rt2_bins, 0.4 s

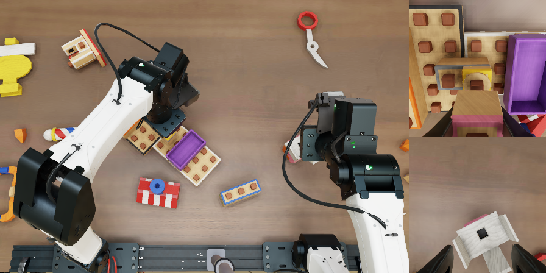R 256 -245 188, 52 1 -85, 2 -100 1, 49. L 302 86 115, 0 -4 -100, -68 -73 3, 31. Camera 32 -2 896, 29 -1 -96, 0 -100 1

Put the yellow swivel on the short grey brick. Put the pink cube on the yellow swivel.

0 128 128 128 128 128 128 123 128 127 122 131 127 127 215
